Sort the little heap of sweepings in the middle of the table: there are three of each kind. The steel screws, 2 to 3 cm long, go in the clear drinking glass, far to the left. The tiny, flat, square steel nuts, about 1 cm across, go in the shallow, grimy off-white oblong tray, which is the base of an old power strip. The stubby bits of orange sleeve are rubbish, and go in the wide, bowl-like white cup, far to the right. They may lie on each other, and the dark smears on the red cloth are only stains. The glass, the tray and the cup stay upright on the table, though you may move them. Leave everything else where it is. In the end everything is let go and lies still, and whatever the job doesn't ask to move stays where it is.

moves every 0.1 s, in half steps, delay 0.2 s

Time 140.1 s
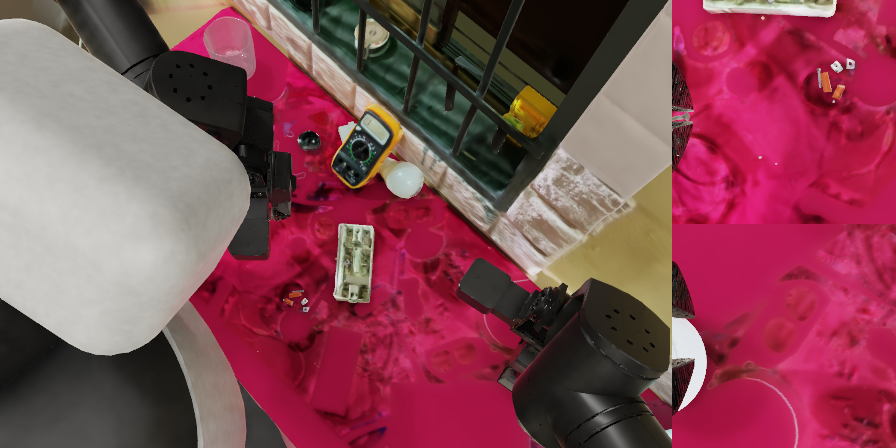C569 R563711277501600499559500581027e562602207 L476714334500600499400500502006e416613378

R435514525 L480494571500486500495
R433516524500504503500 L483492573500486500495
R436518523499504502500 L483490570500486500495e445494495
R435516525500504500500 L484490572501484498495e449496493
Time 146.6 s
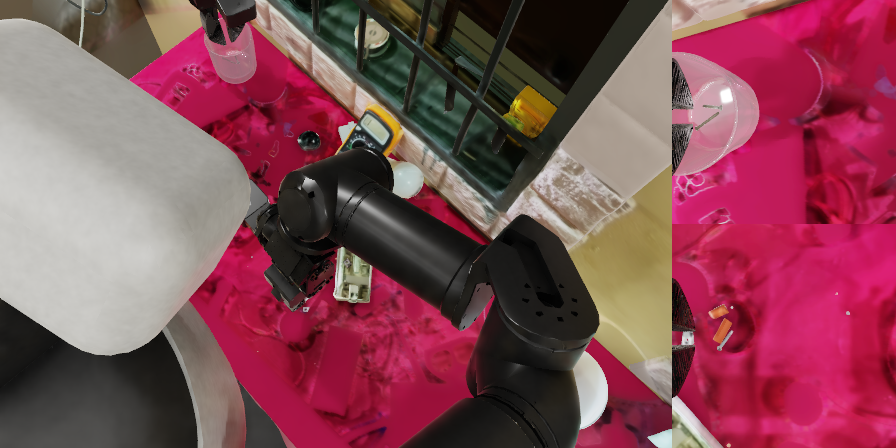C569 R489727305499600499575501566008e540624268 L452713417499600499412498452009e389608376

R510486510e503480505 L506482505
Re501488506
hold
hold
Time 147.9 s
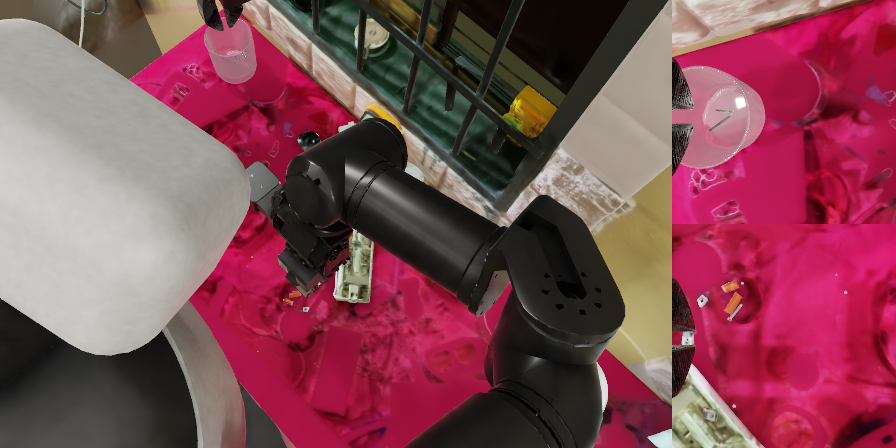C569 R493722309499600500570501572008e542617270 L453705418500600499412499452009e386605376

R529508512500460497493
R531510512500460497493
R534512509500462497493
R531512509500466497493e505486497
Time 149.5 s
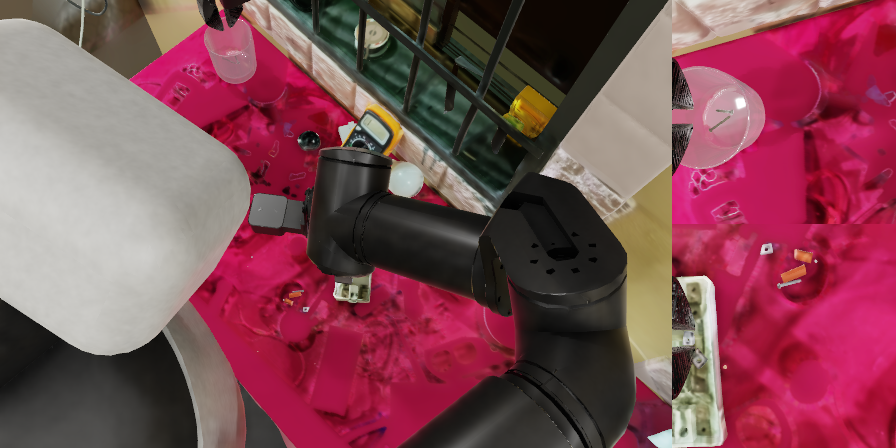C569 R504729316500600500515500599016e544608271 L453705418500600499412499452009e386605376

R494504498
hold
hold
hold
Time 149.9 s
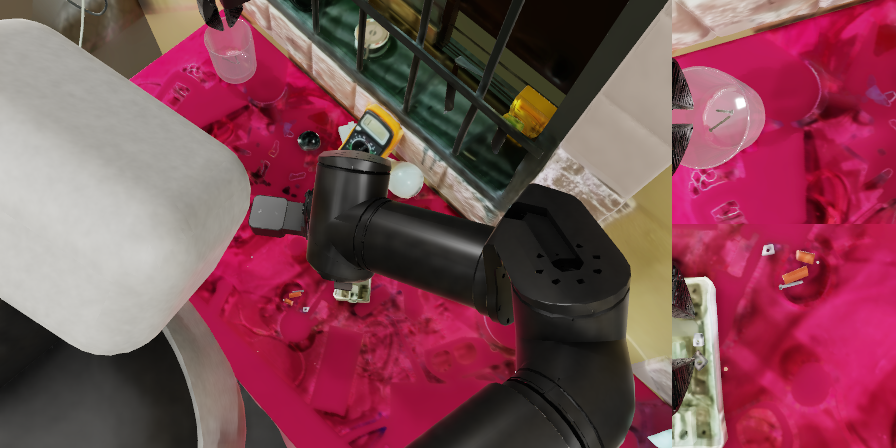C569 R504729316500600500515500599027e545610270 L453705418500600499412499452009e386605376

hold
hold
hold
hold
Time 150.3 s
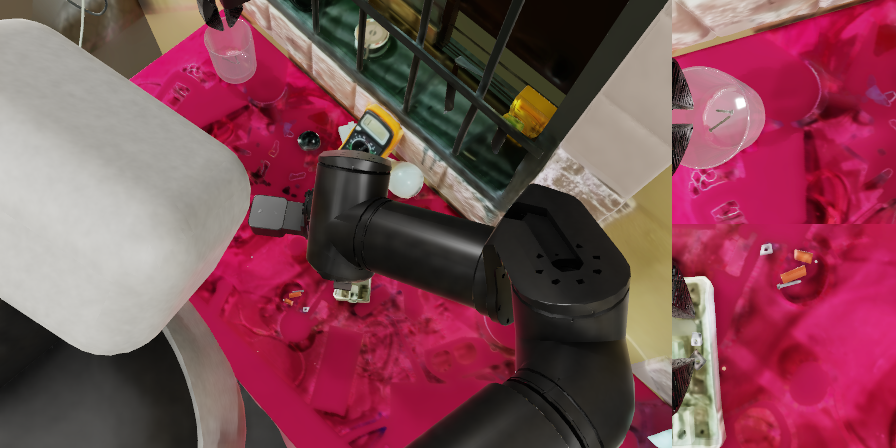C569 R504729316500600500515500599027e545609270 L453705418500600499412499452009e386605376

R501486498
R501472498
R475476490500486500500
R450486479500472500500e495502506
R460496479500478500500e498514499
R463502479499482502500
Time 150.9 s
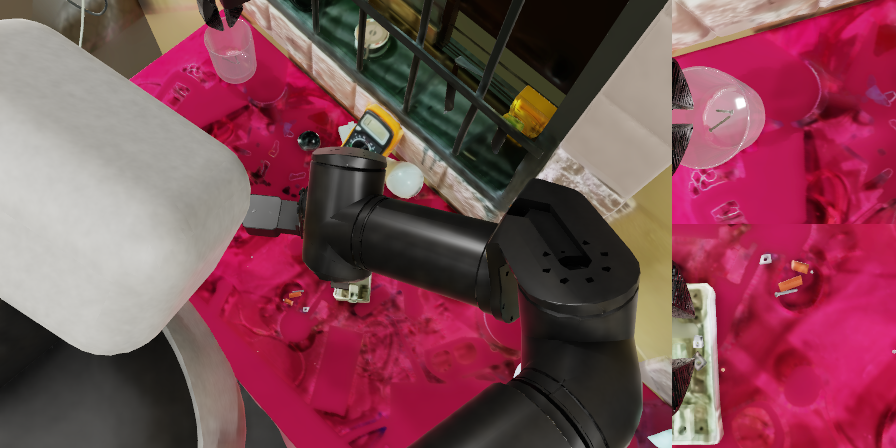C569 R502725315500600500509500600027e545608270 L453705418500600499412499452009e386605376

R462502480500480500500
R459502478500478500500
R479500488500486500500e498516496
R486504492500490500500e502524491
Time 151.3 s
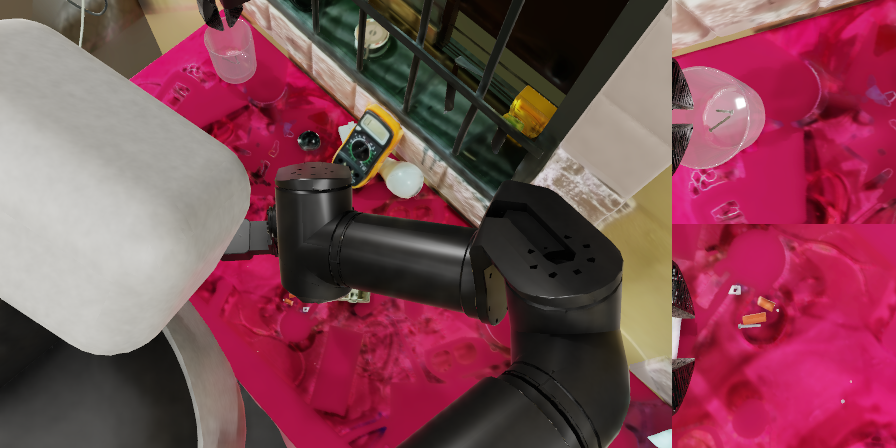C569 R493725311500600500494500600027e543609271 L453705418500600499412499452009e386605376

R480508487499492502500
R477508484497492500500
R481506488498492499500
R486506489500494500500e499522492
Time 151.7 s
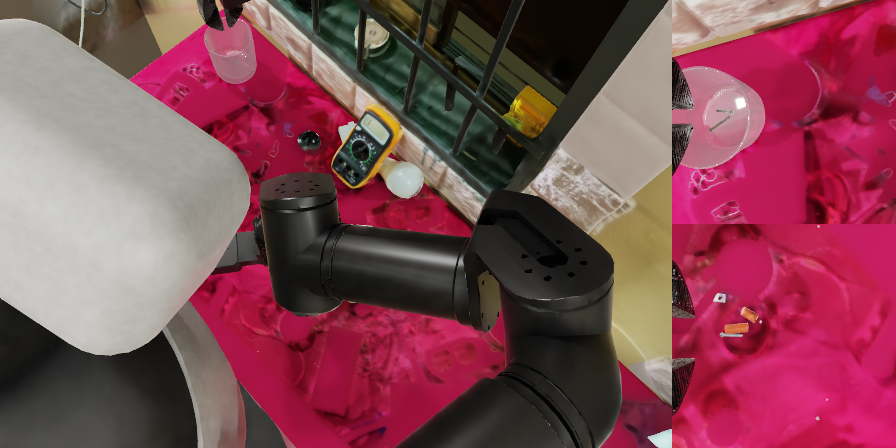C569 R490726310500600500487500599027e543612271 L453705418500600499412499452009e386605376

R489504491500496500500e503526487
R486506489499496502500
R487504494
R488504493499494502500
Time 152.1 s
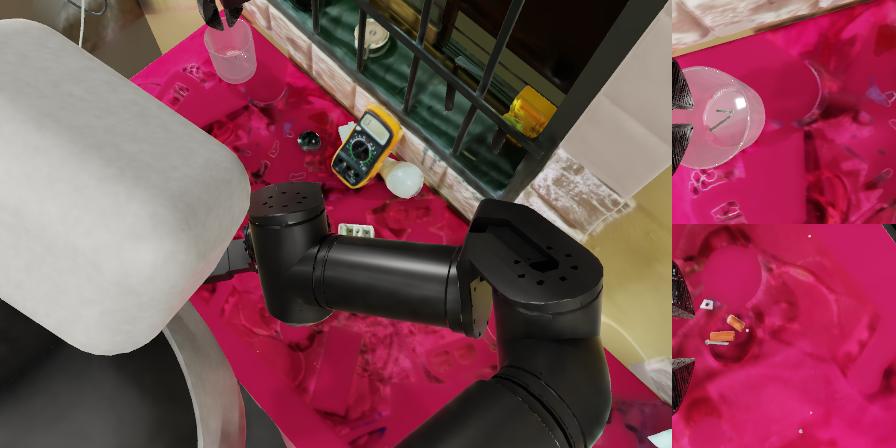C569 R487727308501600500483500599027e542615271 L453705418500600499412499452009e386605376

R491502493e502518491
R497502495e503518490
R497502495
hold
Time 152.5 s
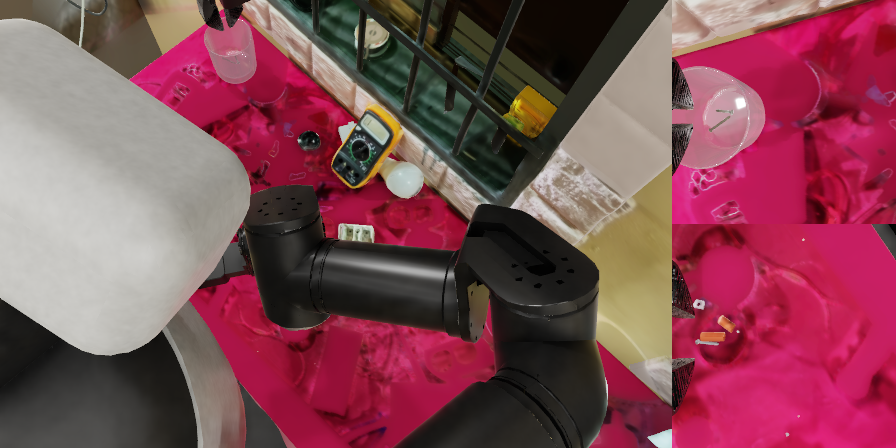C569 R486727308500600500480500598027e542617270 L453705418500600499412499452009e386605376

hold
hold
R496508499500500500484
R493516499500500500484
R493522499500500500488
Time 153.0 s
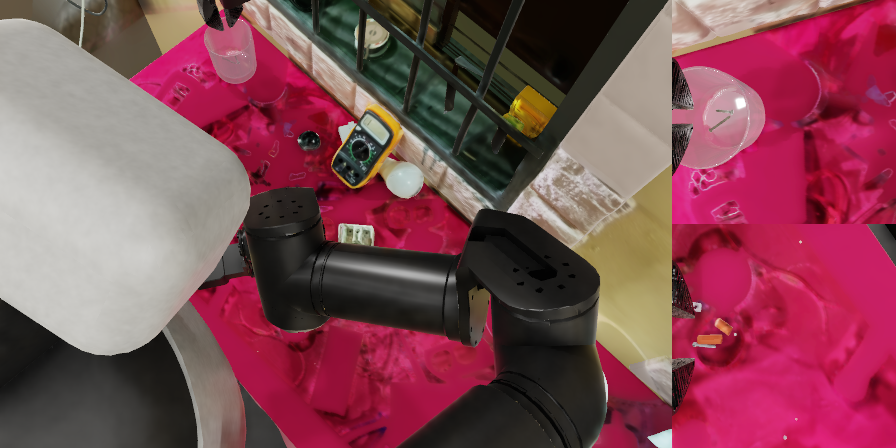C569 R485728307500600500481500598026e542618270 L453705418500600499412499452009e386605376

R498522499500500500495e496530489
R500518497e498530486
R499516494
R498510499
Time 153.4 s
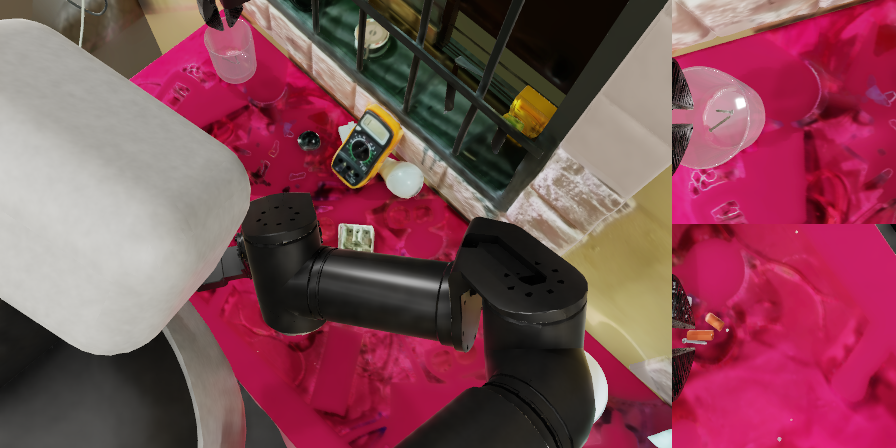C569 R485731308500600500480500598012e541621269 L453705418500600499412499452009e386605376

R500508500
R498504499500500500488e499516492
R498504499498500499488e499514492
R500502497498500499494
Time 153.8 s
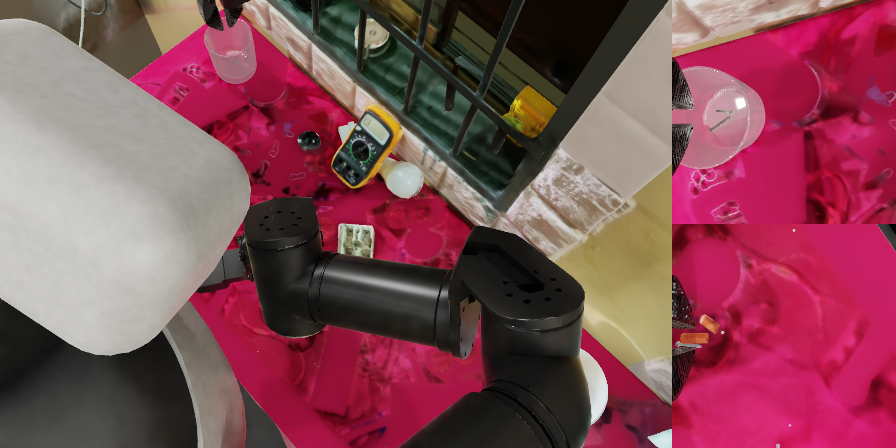C569 R485733307500600500481500598012e541623268 L453705418500600499412499452009e386605376

hold
hold
hold
R498490499
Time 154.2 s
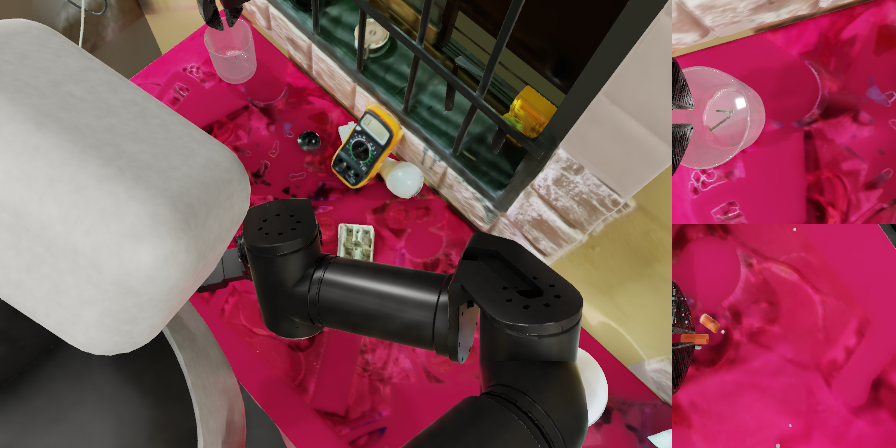C569 R485733307500600500481500598005e541625267 L453705418500600499412499452009e386605376

R498478499
R512452497
R529432495e539466473
R547424492e550458456
R555428485
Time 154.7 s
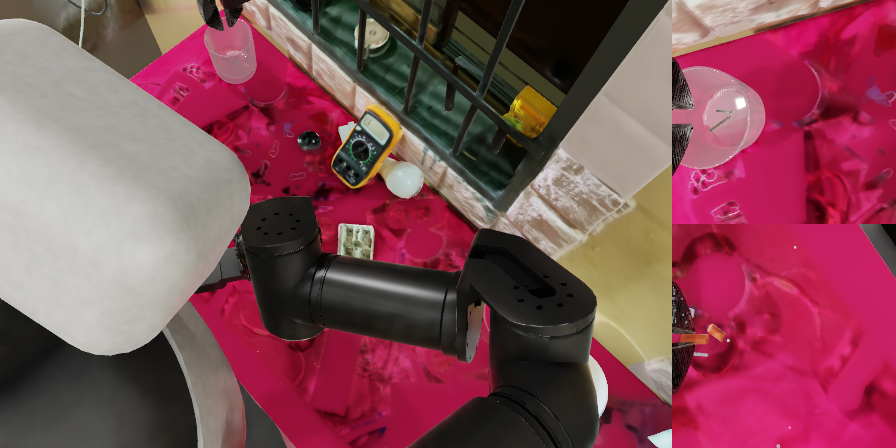C569 R485729306500600499480501598005e542623267 L453705418500600499412499452009e386605376

R538456494
R515484504
R500496503
hold
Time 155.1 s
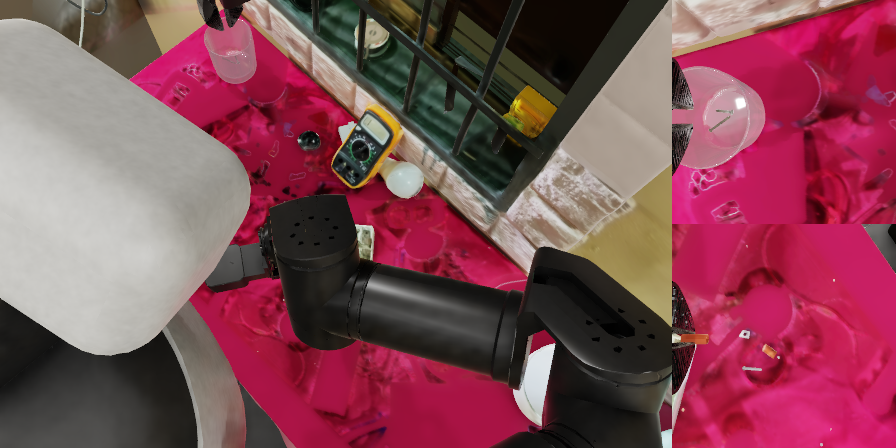C569 R494716303500600499481501598005e551615259 L453705418500600499412499452009e386605376

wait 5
R522498492502506501496 L508500473500492500519
R545498482502512501496 L516500444500484500519
R557498479500516500496 L524502425500484500515
R555498479498514499496 L521504425500484500506
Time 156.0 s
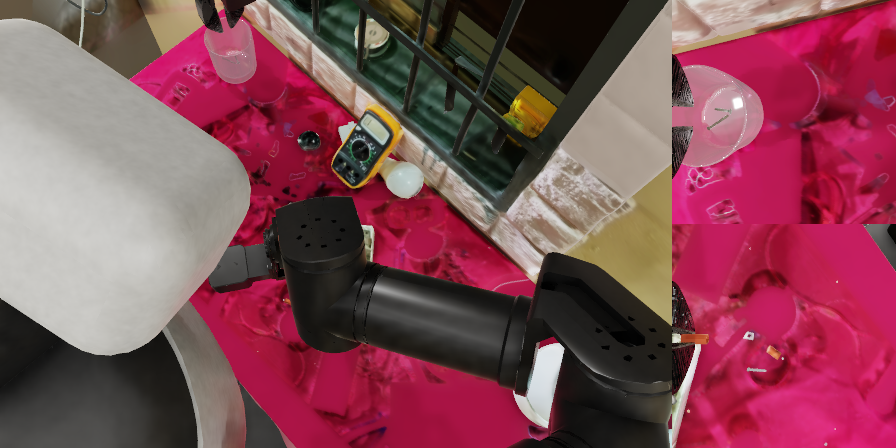C569 R496715303500600500483500599005e553614256 L454705415500600500415500448018e385605376

R555500479500514500496 L521506425498484499500
R556500478500514500496 L520506426498484499500
R557500476500514500496 L521508425497484500500
R555498479500514500496 L522510423497484500500
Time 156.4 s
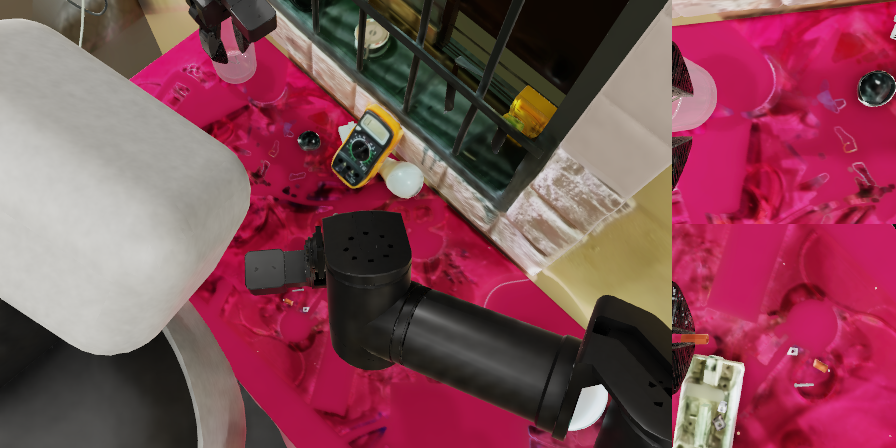C569 R508715299500600500493500600005e558612246 L458705401500600501423500436028e385606375

R556498478498516499496 L523514426500484500500
R556498478501514498496 L524516425500484500500e529534502
R557498479501514498496 L524518425497484500500e533542500
R556498478500514500496 L524522425496484499500
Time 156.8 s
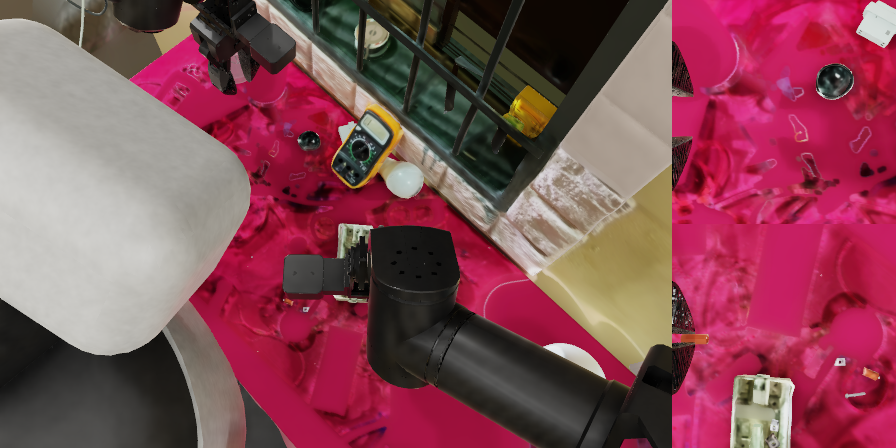C569 R519714294500600500503500600005e561609236 L462707388500600501433501426028e389609376

R557498479500514500496 L523522426498482499500
R560498479498516499496 L523520426498482499500
R559498477498516499496e501500450 L524520425497484500500
R557496479500516500496e500502449 L524518427497484500500
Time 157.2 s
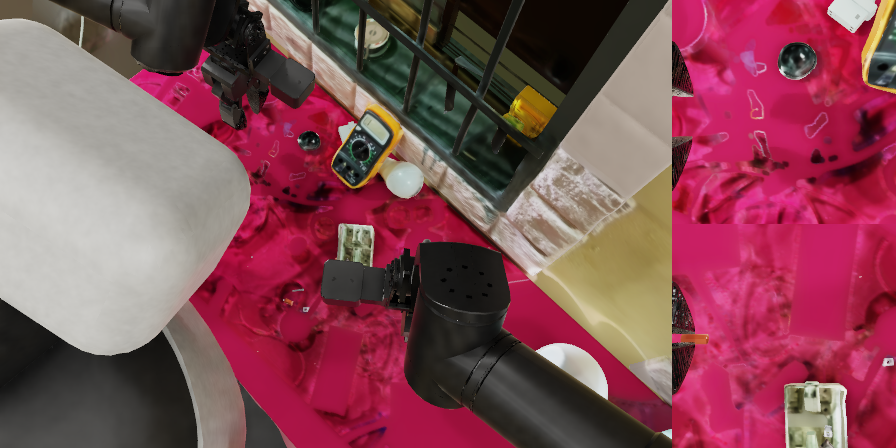C569 R530713290500600500513500599005e563607226 L465711374500600501444501417028e396617376

R555496479500516500496 L525518423497484498500
R556496478500514500496 L528512435501480498500
R557494479501514498496 L528510435503476500500e568500500
R560494479501516498496 L529510418500474500500e567524489
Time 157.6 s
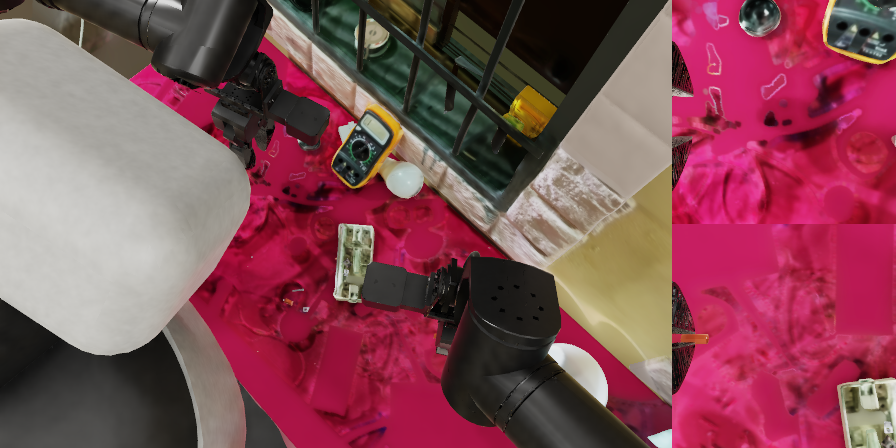C569 R540713286499600500523501597005e563606217 L469716360500600499453499412028e405624375

R556496481500516500496 L532510411500472500500e561532484
R559496480498516499496 L535510408500472500500e557526486
R559496480498514499496 L529512408499472502500e551518487
R559496480501514498496e493502467 L522516418499474504500
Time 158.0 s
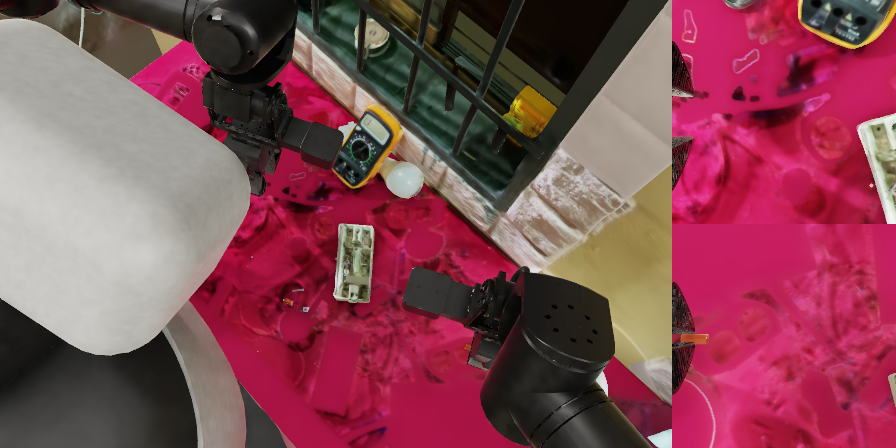C569 R552712281500600500533501594005e562604209 L473718349501600500465500406028e414625374

R560498479501516498496e493504467 L514518430500480503500
R555500475500516500496 L515516433500482500500
R554502476500516500496 L514518427499482502500
R557502476500516500496 L513518426498482503500
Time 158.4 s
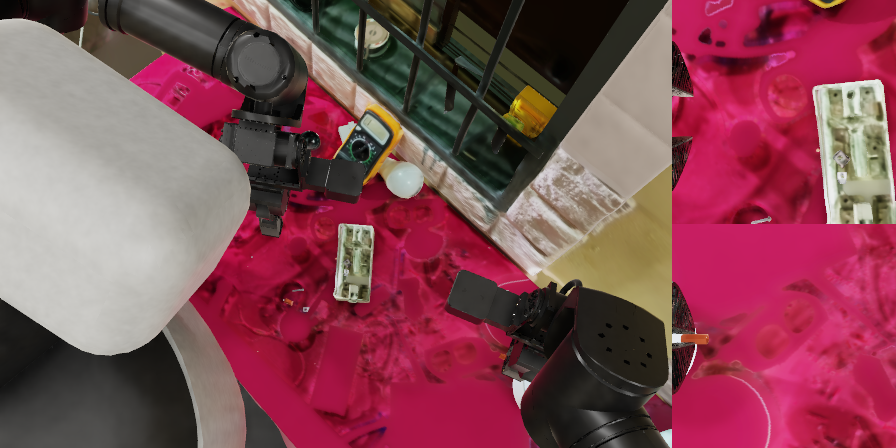C569 R563711278500600500542500591005e561604204 L478720333501600501483501401028e422629371

R536500487500508500496 L506512454499492502500
R533500488498506499496 L504512462499494502500
R533500488500506500496 L509514459500492500500
R537500486500508500496 L508516451497492500500
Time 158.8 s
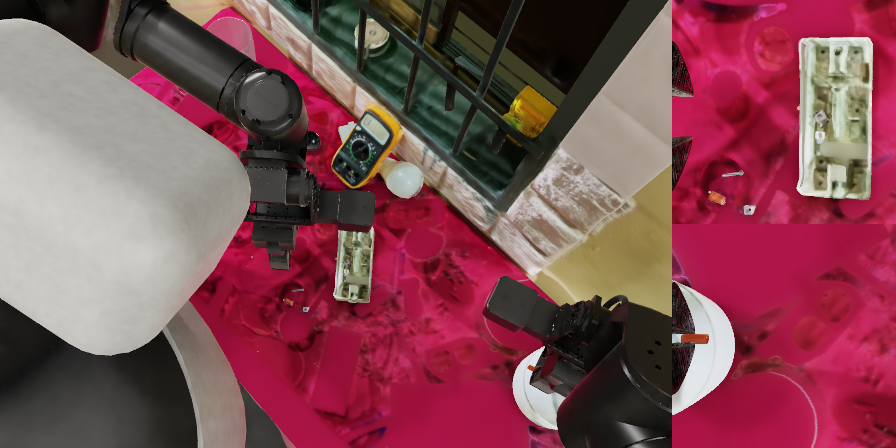C569 R571711274500600500549500587005e560603201 L481722323500600500492500400028e425633368

R523500490 L504510470e518498496
R521500493 L502508478e520490500
R519500492 L504508482
R522500492 L504510475
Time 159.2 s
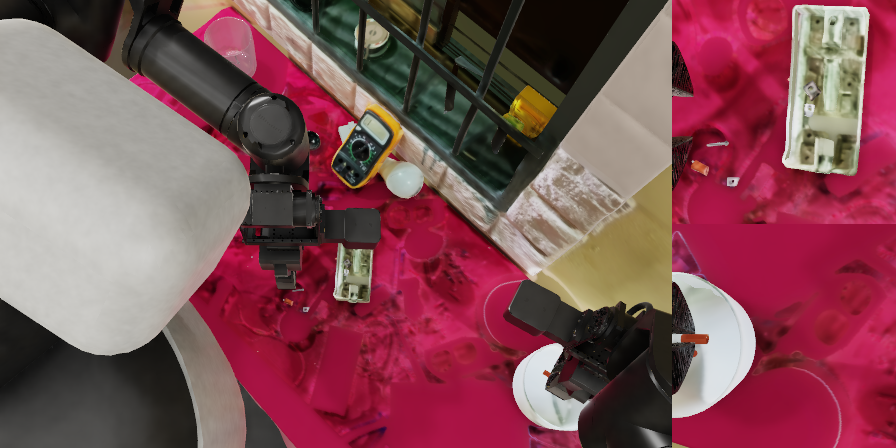C569 R577711272499600500552501586005e560603200 L483725316500600500498500400028e428636366

R518500494 L505508481
R515500494 L501508486
R512500494 L501508488
R512500494 L501508488e516492500
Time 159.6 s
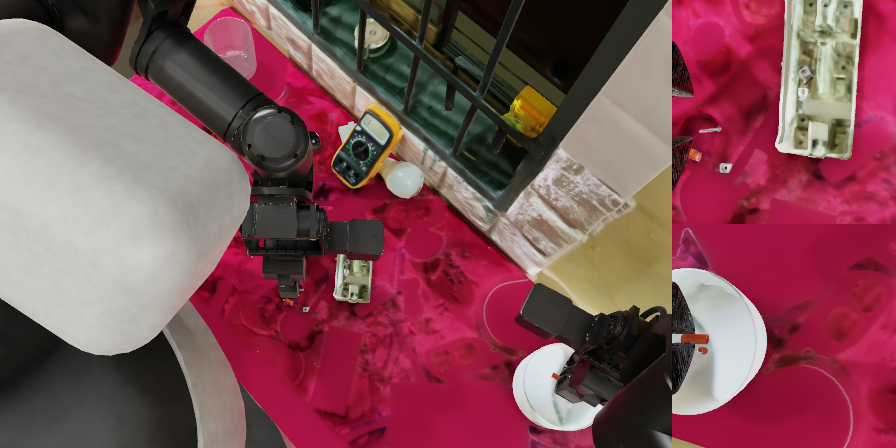C569 R580711271499600500552501586005e560603200 L484726312500600500497500400028e431636365

R512500494 L503506487e518488499
R512500494 L503504490
R511500496 L499504489
R508500496e497508495 L499502494
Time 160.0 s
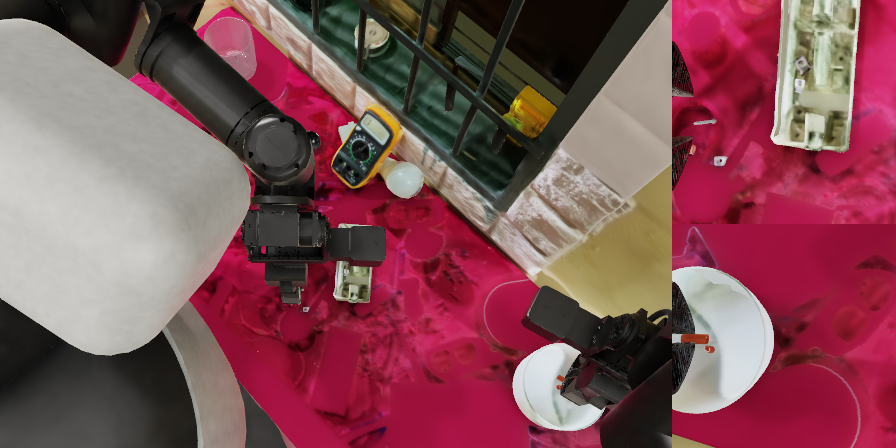C569 R581711271499600500552501586005e560603199 L484727311500600500498500400028e433635365

R504500498e497508495 L498502496
R498504496 L498502496
R501504496
R501502496
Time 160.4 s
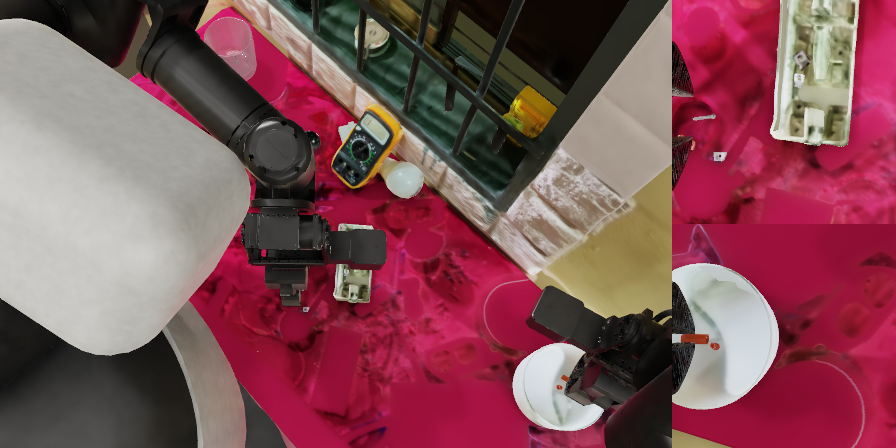C569 R583710271500600500552500585005e560604199 L484727310500600500498500400028e434635364

hold
hold
hold
hold
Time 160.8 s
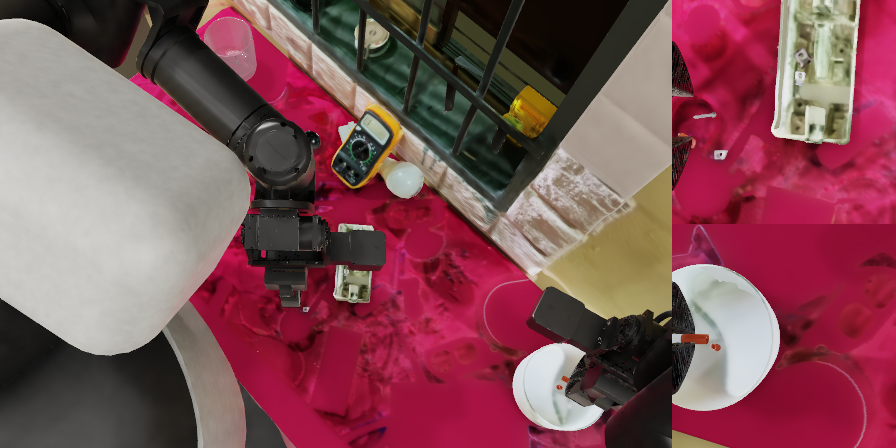C569 R583710270500600500552500585005e560604199 L484727309500600500498500400028e434636364

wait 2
R491520505 L504512501500492500482
R481538511 L508522503500484500482
R483552509 L503524502500490500486
R490556503 L502518501500496500494
R494556498 L500514500
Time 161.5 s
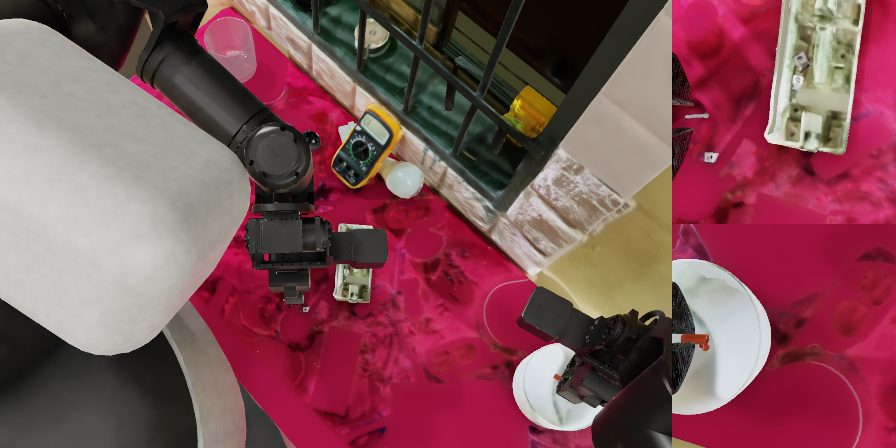C569 R581714271500600500552500585005e560605200 L485730309500600500503500400015e433637364

R494556498 L500512500
R497540498 L500510500e508496499
R497522498 L500508500e509494502
R499510502500500500524 L500502503502502501492
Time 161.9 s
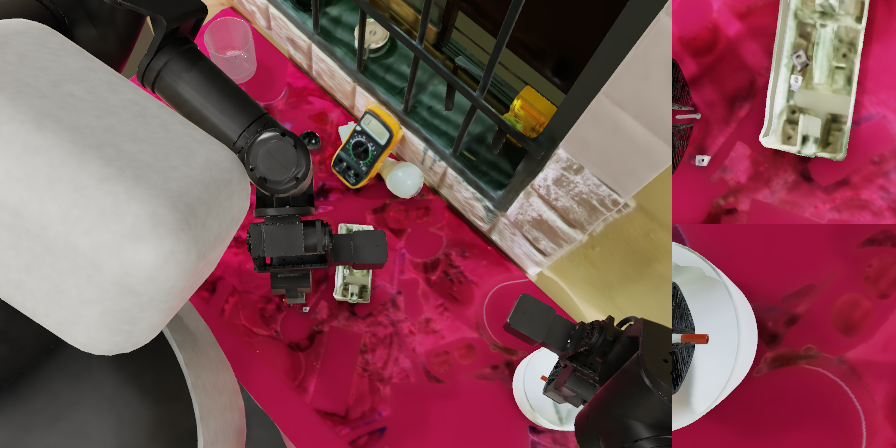C569 R580726272500600500552500585005e560610205 L485733309500600499505499400008e433638363

R499504502500500500524 L499502504502500501492
R500502500500500500520
R500502500500500500508
hold
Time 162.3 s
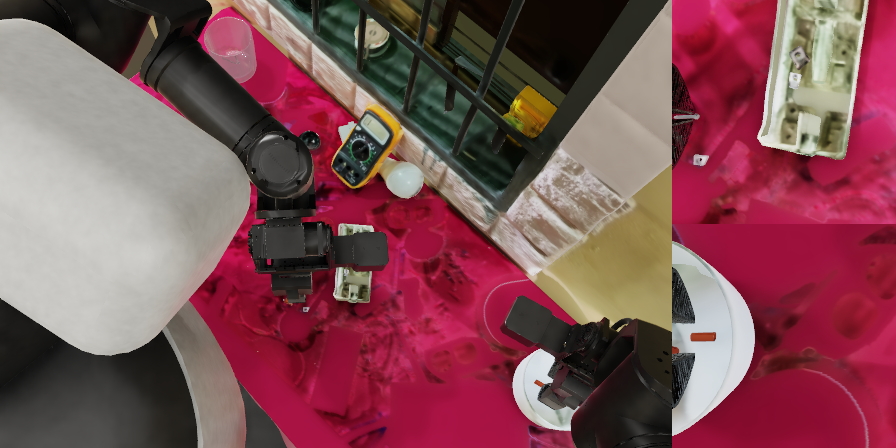C569 R580727272500600500552500585023e560611206 L485733309500600500504500400002e434637363

hold
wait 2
R499484502 L499490502
R499466502 L499478502
R502446501e497488472 L498452516
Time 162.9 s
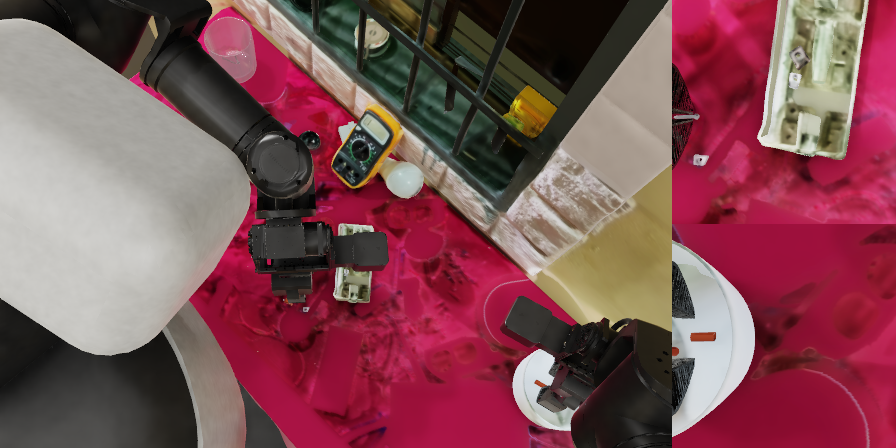C569 R580727271500600500552501585027e560610205 L485733309500600500504500400002e434637363

R505436504e494486469 L496432530
R503434505 L493426551
R502434504 L489428563
R505456507 L495456545
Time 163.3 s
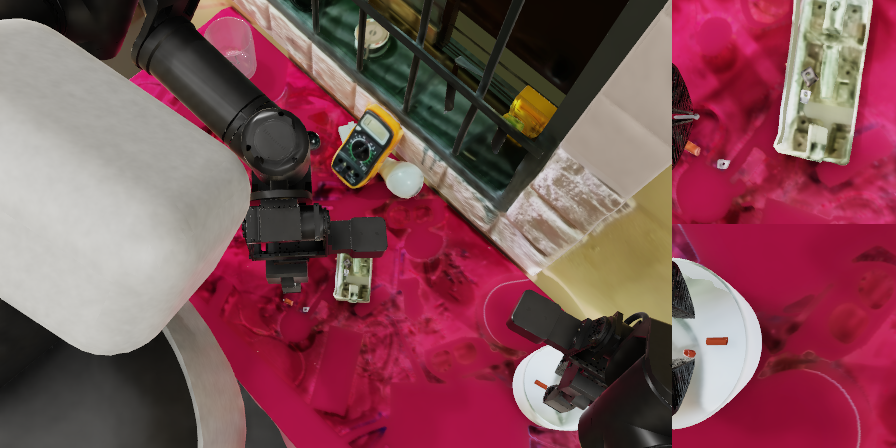C569 R579718271499600499552501585027e560608201 L483724312499600499505499400002e432633367

R505482507 L502484517
R503496502
R504496501
R504496501
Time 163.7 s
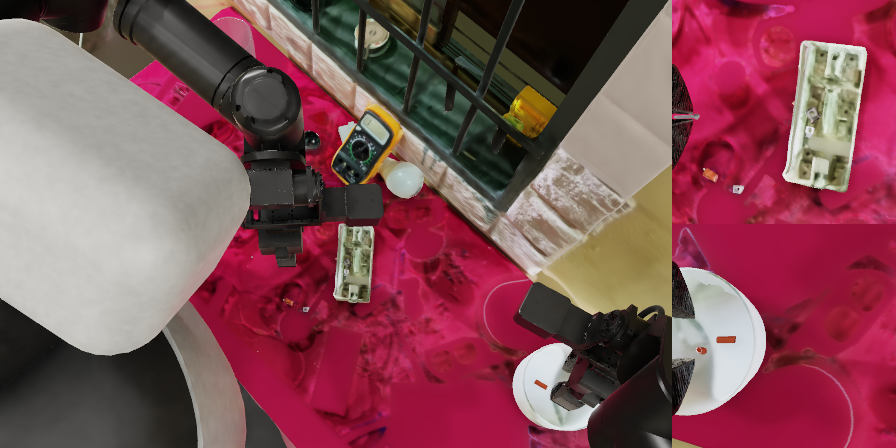C569 R579711271499600499552501585027e560606199 L482716319500600500505500400002e428627371

R504496501
R502496501
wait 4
R473500509505498509500 L493496528501504493498
R447500519512498517500 L486494553500510487498
R435502520514498521500 L481494569500510487498
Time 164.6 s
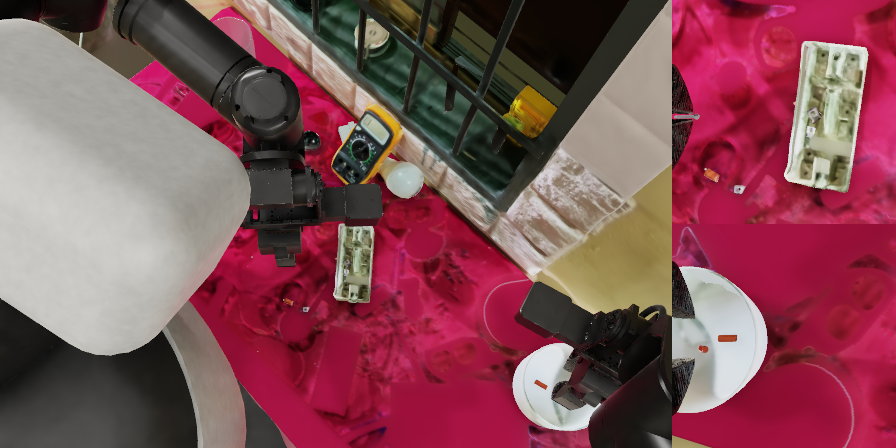C569 R579711272498600500552500585027e559606198 L482716320501600500504500400002e427627371

R431504520511498521500 L482492568500508487498
R434506519511498521500 L482492568500508487498
R433506521512496520500 L484492566501510488498
R435508518509498517500 L484492566501510488498
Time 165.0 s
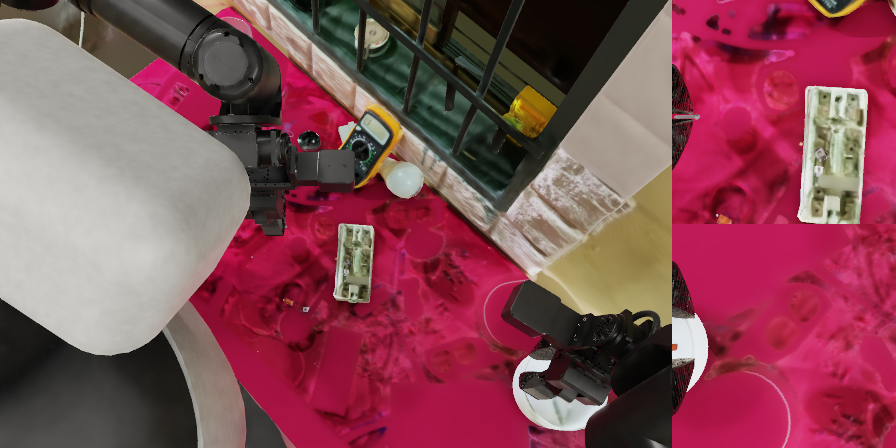C569 R566710277484598509551500586027e559606196 L478715332510599499496499400002e414622375

R431510520509498517500 L482490565499510489498
R430512521508498516500e496524499 L481490566499508492498
R431514520506498515500e496526502 L482488568501508493498
R428518520507496513500 L482488565501510493499e444484494
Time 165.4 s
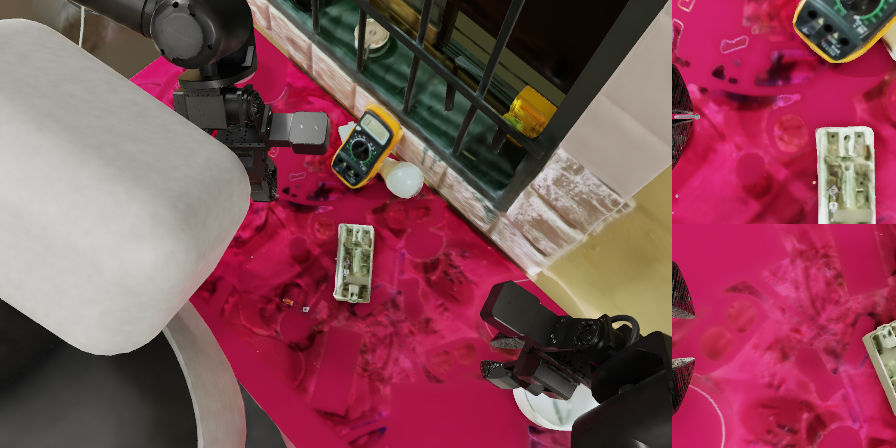C569 R553711281472595516550500587027e558608196 L475714345518598497488499401002e402617377

R430520521506496512500 L481488566501510493498e445484492
R430520518503498510500 L480490564499508494498
R430520518502498507500 L479490562500508497499
R428518517 L480488564501510498499
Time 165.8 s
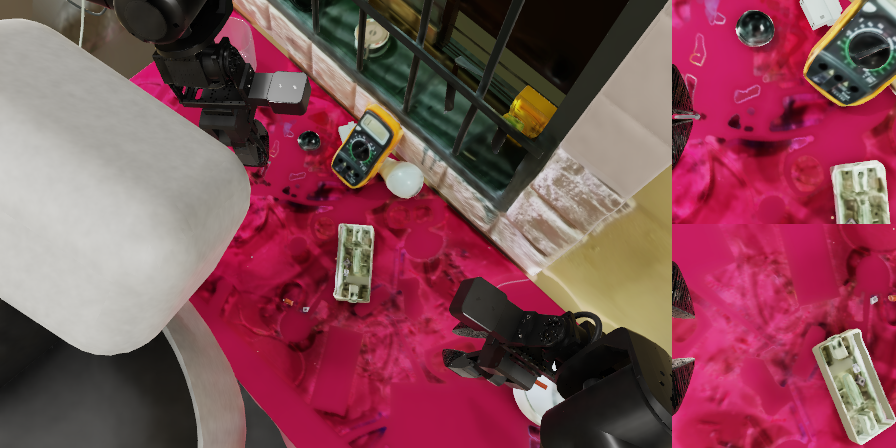C569 R540714286464591520548500588027e558612198 L471712359522597495480500402002e391613376

R428518517500496503500 L480488564500510500499
R425516517498494499500 L480486564500508500499
R425514517497496498500 L479486565502508501499
R424510519497496498500e496538535 L479488565502510504499
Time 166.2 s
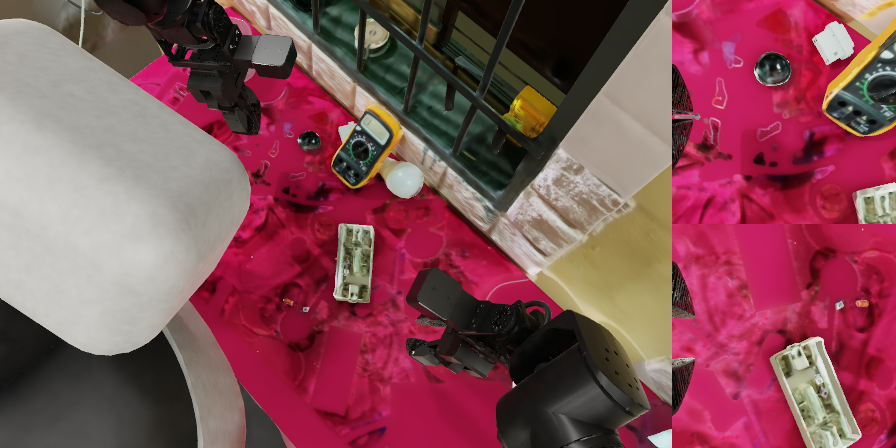C569 R528717290463590521547499588027e558616202 L468709371523597493472499404002e385608375

R425510517495496493500e493542541 L479490565502510507499
R423508521495496491500 L480492568504508508499
R423506523495494491500 L481492566504508508499
R424508522494494488500 L479494565504510508499
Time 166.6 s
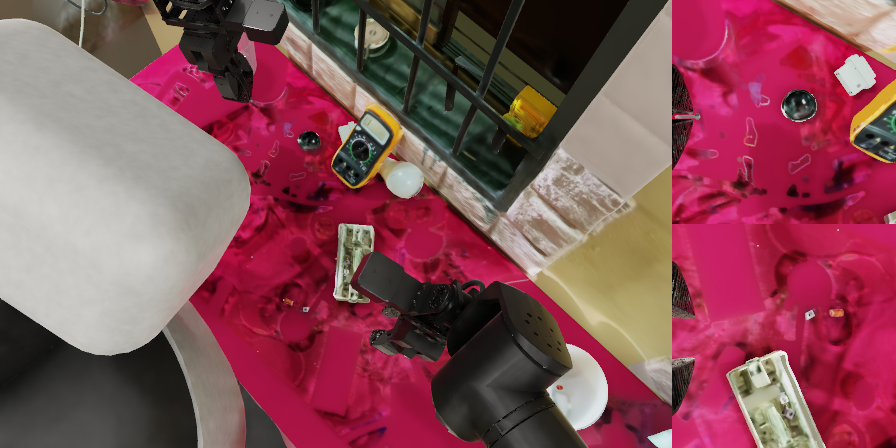C569 R515720294468593517546500589027e558622211 L463707385519598492465500406002e382606374

R424510519493496487500 L480496564504510508499e503508500
R420512518491494485500 L480498564504510511499e509510502
R425514517491494483500 L483498563504508511499
R449508510495496491500 L490500538503504505499
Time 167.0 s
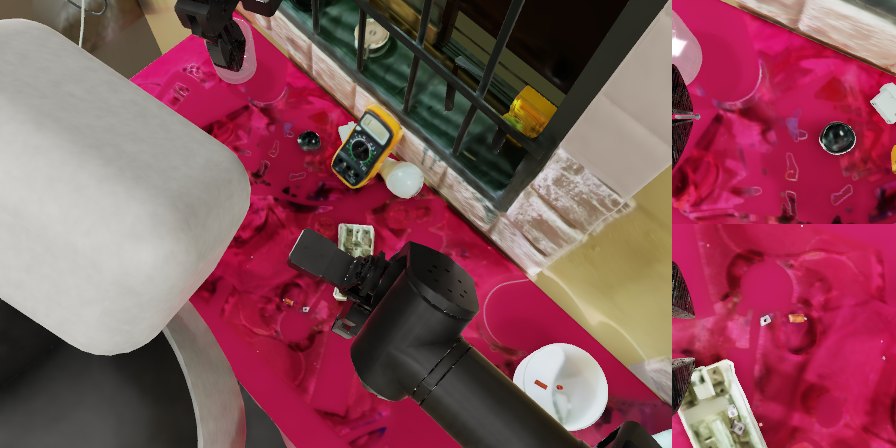C569 R502722298478597511545500589027e555630227 L459705398512599494458500409002e383606375

R457510509496498492500 L491500534503504505499
R463514509493500487500 L489502537502506507499
R449512510493496489500 L488500541504504508499
R471510505495498493500 L491502524
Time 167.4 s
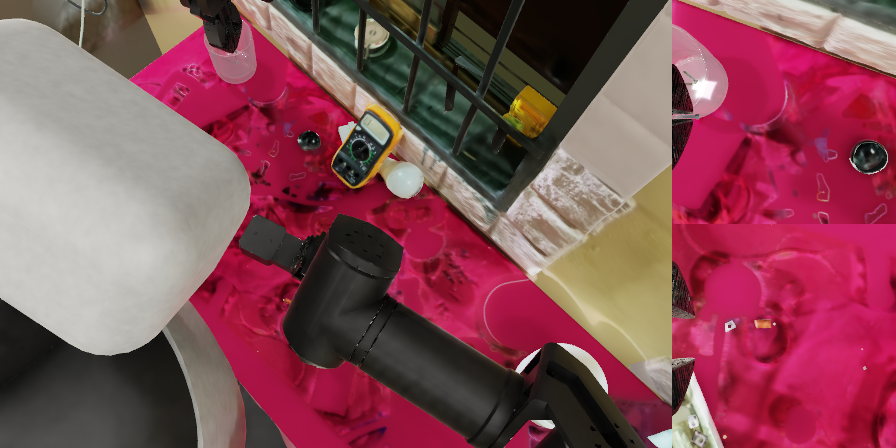C569 R494723301487599507544499590027e549636242 L457705406507600496454500411002e385606375

R479510501497498495500 L496502518
R480512502495498493500 L495502519502502504499
R475512503497498495500 L494500523
R485510503498500493500 L498500516502500504499
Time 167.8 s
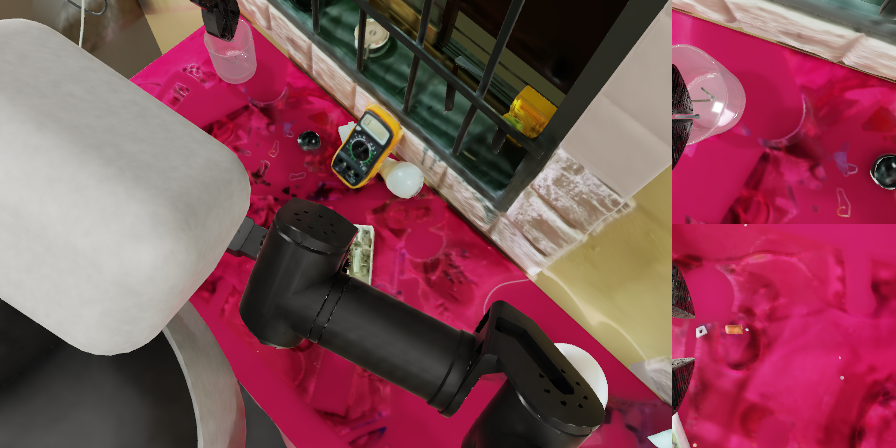C569 R487725303493600503543500590027e541638253 L455705412504600498453500412002e387606376

R492504507498500493500e487472549 L496500515
R494500513 L499502512
R494504508501500496500 L497502510502500501499
R490506503499500494500 L497500510
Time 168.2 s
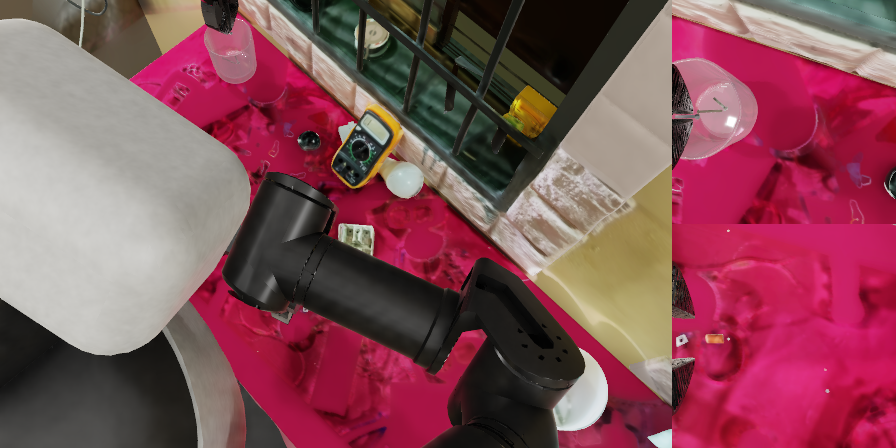C569 R484727303497600501542501591027e538635262 L454705416502600499453500412002e388606376

R490504503 L497500510502502504499
R495504503 L498500509
Re494492513
Re496492512
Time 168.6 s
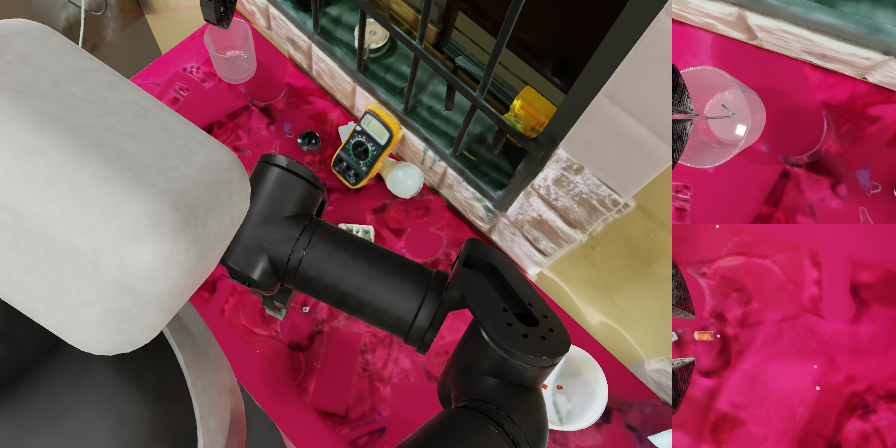C569 R482727304499600501543500591027e536634266 L453705418500600500452500412002e389606376

hold
hold
hold
hold
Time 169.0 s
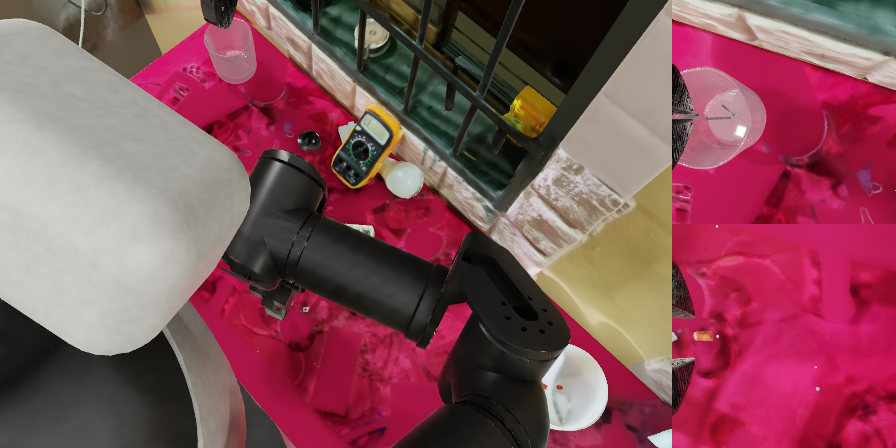C569 R482727304499600501543500590027e536633267 L453705418500600500452500412002e389606377

hold
hold
hold
R498512499498500499484 L501524498
